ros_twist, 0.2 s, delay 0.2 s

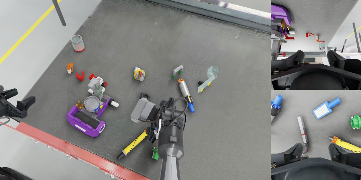R 397 -187 98, 33 15 -93, -94 17 -31, 55. L 284 274 176, 82 -3 -57, 4 100 0, 53. Camera 131 -195 760, 46 17 -87, 35 -94 0

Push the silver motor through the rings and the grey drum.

right_twist: {linear: {x: 0.038, y: -0.078, z: 0.029}, angular: {x: 0.41, y: -0.04, z: -0.56}}
right_gripper: {position: 0.056}
left_twist: {linear: {x: 0.000, y: 0.000, z: 0.000}, angular: {x: 0.00, y: 0.00, z: 0.00}}
left_gripper: {position: 0.054}
